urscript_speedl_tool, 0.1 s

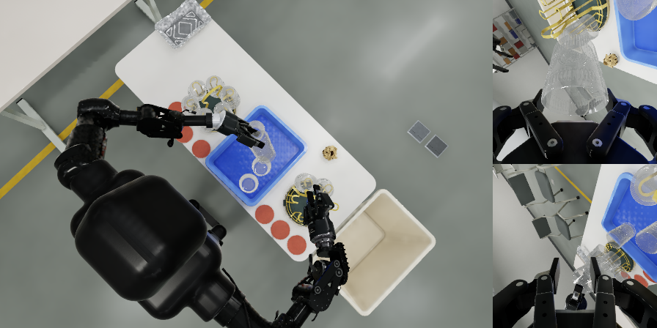R 217 1028 50, -5 47 88, -38 80 -46, 38. L 52 1087 229, 84 44 -32, -15 74 65, 80. Camera 1388, 0 99 13, 100 0 0

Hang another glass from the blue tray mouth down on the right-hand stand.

speedl(in_tool([-0.082, -0.058, 0.006, 0.38, -0.33, -0.53]), a=5) # right
rq_move(138) # right
speedl(in_tool([-0.070, -0.108, 0.001, 0.48, -0.20, -0.30]), a=5) # left
rq_move(80) # left
